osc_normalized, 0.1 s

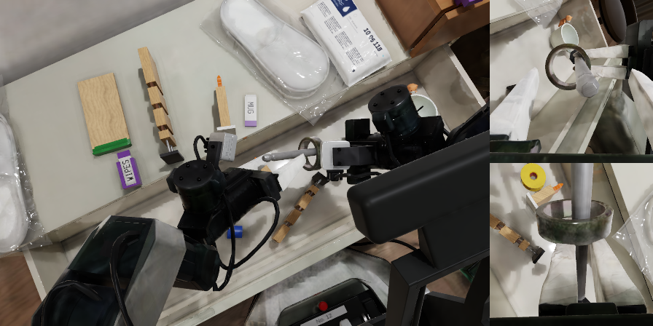R 334 -77 72, 41 46 -79, 90 -32 28, 14. L 343 12 121, 27 -89 -37, -42 -46 78, 79. Camera 251 119 762, 17 -7 -98, -40 -92 0

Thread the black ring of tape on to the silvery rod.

[0.003, -0.002, -0.002, -0.006, 0.006, -0.001, 1.00, 0.000, 0.000, 0.000, 0.000, 0.000, 0.000, -0.61]
